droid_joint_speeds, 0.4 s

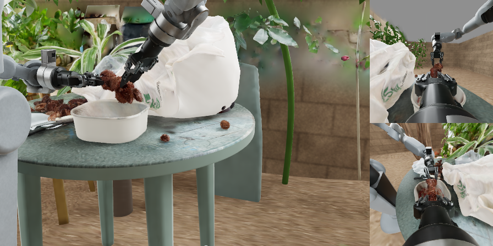R joints -10 3 -49 113 43 -14 -47, 353 -225 160, 16 65 -74, 97 -26 -1, 33. L joints 30 -59 40 -75 -50 -19 53, 383 -147 154, -14 -99 1, -99 14 1, 29. Camera -605 -702 359, 91 29 -29, 30 -95 0

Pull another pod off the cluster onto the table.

[0.01, -0.19, 0.00, -0.04, 0.03, 0.16, -0.13, 1.00, 0.00, 0.00, 0.00, 0.00, 0.00, 0.00, 0.00, 1.00]
